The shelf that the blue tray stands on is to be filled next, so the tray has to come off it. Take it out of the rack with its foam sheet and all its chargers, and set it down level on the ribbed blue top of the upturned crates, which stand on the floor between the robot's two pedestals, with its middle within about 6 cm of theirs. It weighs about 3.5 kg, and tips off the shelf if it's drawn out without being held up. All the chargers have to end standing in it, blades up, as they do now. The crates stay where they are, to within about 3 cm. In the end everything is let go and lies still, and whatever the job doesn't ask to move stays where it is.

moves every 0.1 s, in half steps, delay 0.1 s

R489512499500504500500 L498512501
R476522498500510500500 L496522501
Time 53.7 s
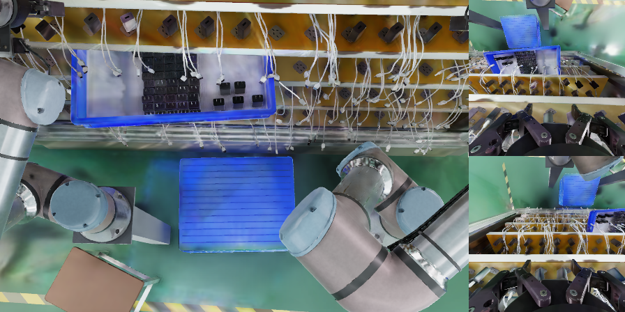C577 R626711366502588547400500503088 L398708376502587549400499505088

R445552495503522500495 L490552503500498500495
R418578493503534500495 L484578505500498500495
R382612488504550499491 L475614507500496500491
R352638486506562501491 L471642508502496499491
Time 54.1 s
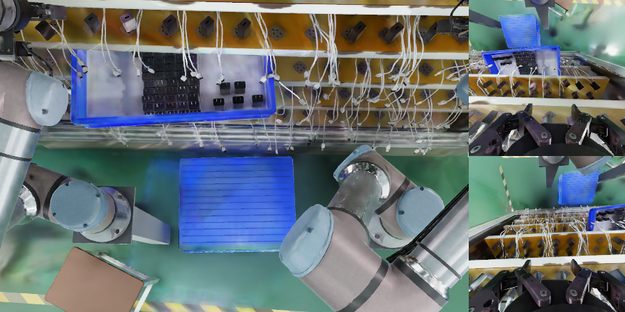C577 R619718366506588547401500513083 L397715377502587549400499505084

R327662483507572499491 L465670510502494499491
R356632485507560499491 L471636508502496499491
R341646482509566498495 L468650507500496497494
R327660480509572498490 L465666507499496498490
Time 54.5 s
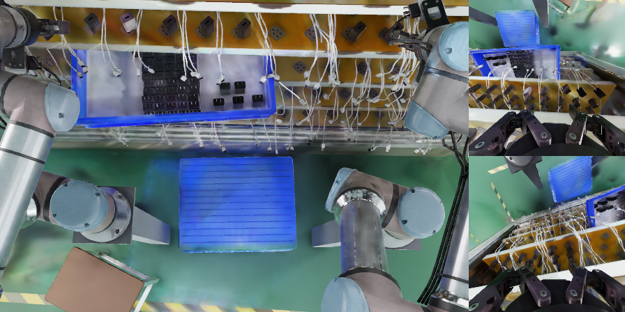C577 R601735364519587545408500539074 L393733378501587550400500503075

R354634482509560498495 L472636507499496498493
R336652481509566498495 L468656507500496500495
R371618484509552498495 L475616504500496500495
R348640481509560498495 L471638508500496500494
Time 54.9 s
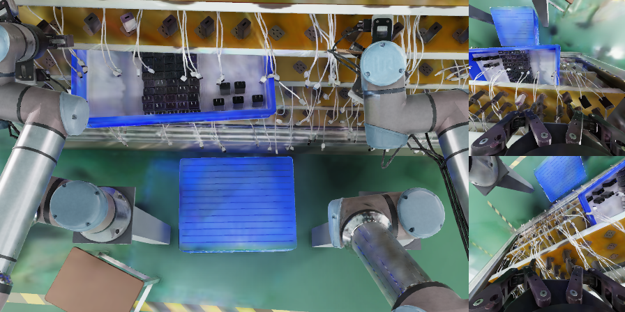C577 R583752362530586540422499562069 L389750379501587550400500501069

R327660480509570498494 L466660509500496500495
R306680479509578498490 L462682510499494498490
R289692477510584497490 L459698509500494497490
R291694476510584497491 L458696508500494497490
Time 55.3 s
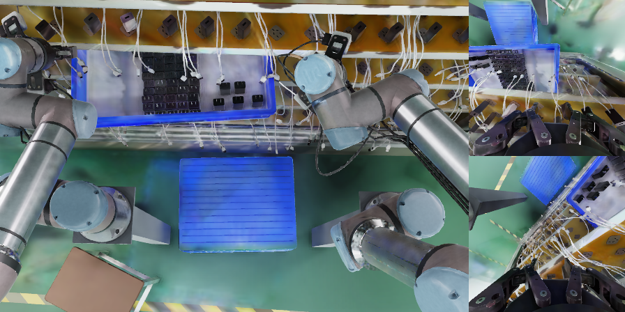C577 R563771360541586532442497582063 L385769381500587550400501499064

R295692475510584497491 L459690506502494499491
R311678475509576498490 L462670504500496500490
R330662478508568497491 L467654503500496500491
R360634480506556498489 L473628501500496500489
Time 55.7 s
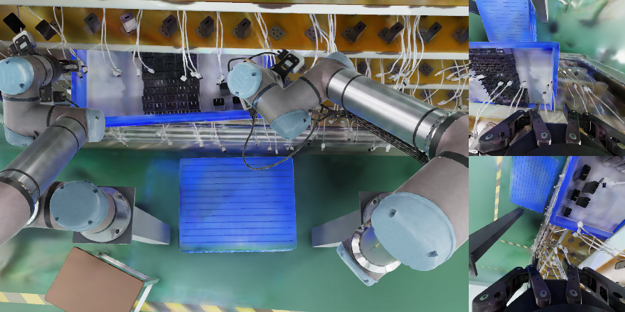C577 R539793358550584519472494596055 L381792382499587550400501497055

R384612484504548499490 L477608500500496500490
R415582488504536499490 L483580501500498500489
R440558491503526500490 L487558500500498500490
R462536494502516499495 L493536501499500498495
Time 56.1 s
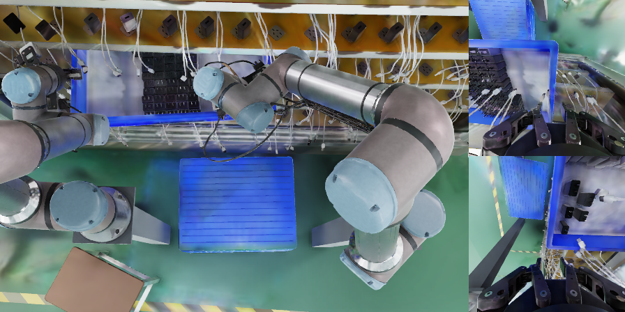C577 R526805356554584511491492599044 L378804383499587550400501495044

R478520497500508500500 L496522498499500498495
R489510499 L497512500
R493506501 L499506498
R496502501
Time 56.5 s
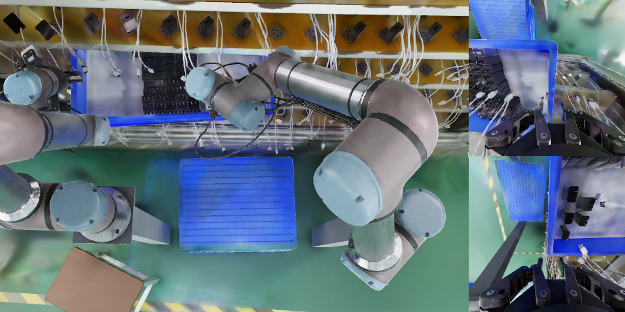C577 R523808356554584510494492600040 L378806383499587550400502495040

hold
hold
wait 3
R501514502 L500512513503500500500
R501528502 L500526523
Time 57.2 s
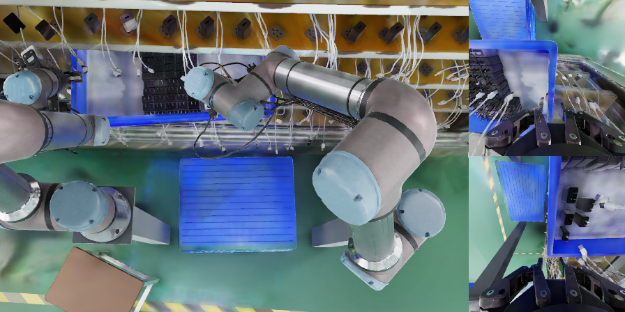C577 R523808356554584509494492600040 L378807383499587550400502495040

R502556503 L501552537506500501500
R504580505 L500574548508500501500
R505598506 L499592551506500501500
R506608508 L498602550
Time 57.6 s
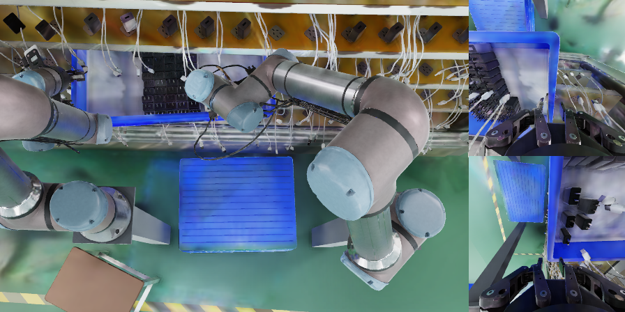C577 R523815356554584510494492600040 L378813387499586552400502496040

R505602506 L498598540
R505594506 L498592530
R504572505 L500570520
R504554502 L500552513
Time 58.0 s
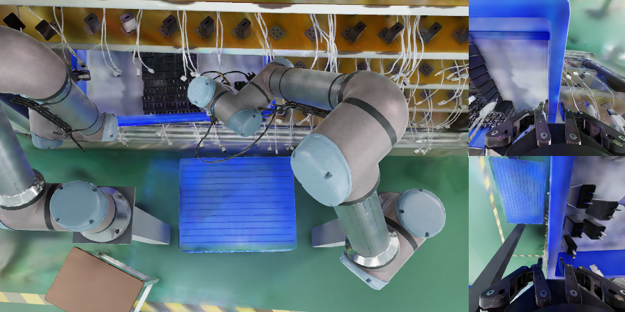C577 R523827357554584510494492600040 L377825392499585552400502496040

R504534502500500500461 L501532507501500502461
R503520500500500500461 L500518503501500502461
R503510500500500500461 L500510503500500500461
R503506500 L501504502
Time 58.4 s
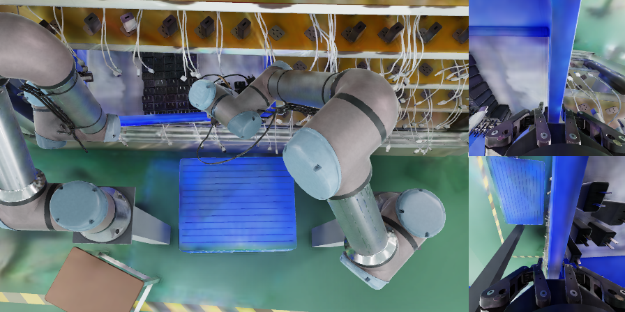C577 R523831357554584510494492600025 L377828393499585553400501496026

R503504500500500500475 L500502500500500500475
R504502499499500498482 L500502500500500500483
R504502499499500498482 L500502500500500500483
R504502499499500498482 L500502500500498500483
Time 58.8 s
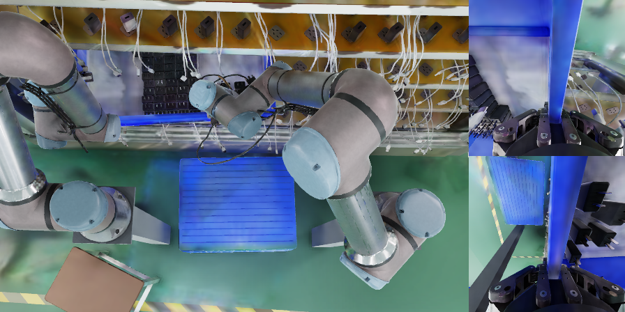C577 R523831358554584510494492600018 L378828393499585553400502496018

hold
hold
hold
hold
